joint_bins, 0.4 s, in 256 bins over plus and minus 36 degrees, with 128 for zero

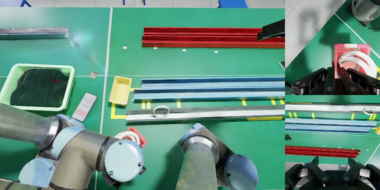R joints 45 -128 110 -96 -71 -42, 375 -387 440, 50 -2 -87, -2 100 -4, 88. L joints -15 -117 140 -114 -91 -57, 55 33 136, -1 0 -100, 74 67 0, 8. Camera 71 2 747, 38 -2 -93, -2 -100 2

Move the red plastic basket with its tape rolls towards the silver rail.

128 128 128 128 128 128 255 128 135 137 112 128 128 0
